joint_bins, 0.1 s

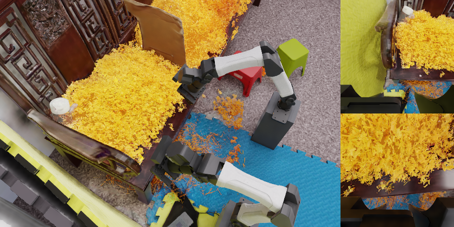R joints 29 122 101 -51 12 34, 402 -100 406, 37 -3 -93, -11 -99 -1, 54. L joints 1 72 71 -40 0 0, 337 316 569, 75 2 -66, 2 -100 0, 73. Camera 149 631 1592, 23 -45 -86, -89 -46 0

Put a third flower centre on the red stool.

129 132 134 125 128 129 188 128 128 128 128 128 128 252
